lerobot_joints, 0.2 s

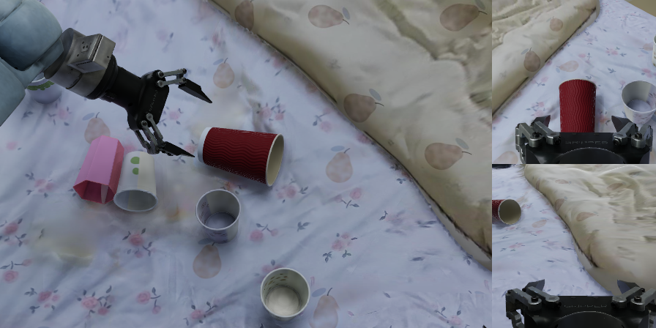R joints -110 76 72 136 17 -31 -39, 309 -326 114, 80 22 -56, 29 -96 4, 104. L joints -25 -50 68 -57 -44 -16 69, 584 115 121, -4 -73 -69, -94 26 -21, 90. Camera 124 36 913, 45 1 -89, 2 -100 0
{"right_j1.pos": -109.9, "right_j2.pos": 76.4, "right_j3.pos": 72.3, "right_j4.pos": 136.4, "right_j5.pos": 17.0, "right_j6.pos": -31.3, "right_j7.pos": -39.2, "right_grip.pos": 100, "left_j1.pos": -25.2, "left_j2.pos": -50.3, "left_j3.pos": 67.6, "left_j4.pos": -57.0, "left_j5.pos": -44.0, "left_j6.pos": -16.5, "left_j7.pos": 68.8, "left_grip.pos": 87}

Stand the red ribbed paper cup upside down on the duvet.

{"right_j1.pos": -109.9, "right_j2.pos": 76.4, "right_j3.pos": 72.3, "right_j4.pos": 136.4, "right_j5.pos": 17.0, "right_j6.pos": -31.3, "right_j7.pos": -39.2, "right_grip.pos": 100, "left_j1.pos": -24.1, "left_j2.pos": -51.5, "left_j3.pos": 67.8, "left_j4.pos": -54.9, "left_j5.pos": -43.9, "left_j6.pos": -17.5, "left_j7.pos": 68.7, "left_grip.pos": 87}
